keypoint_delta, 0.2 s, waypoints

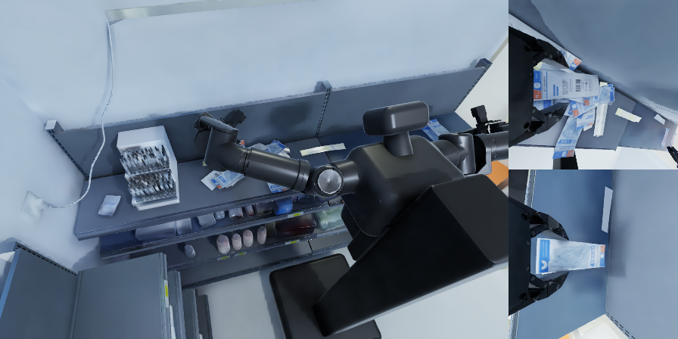R 1010 978 954, -17 78 61, 96 -2 30, 76. L -43 959 838, 47 85 23, 61 -13 -78, 85. Camera 1027, 0 80 60, 100 0 0

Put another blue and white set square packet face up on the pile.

R501508512511499504485500496 L500508499503500497498501504
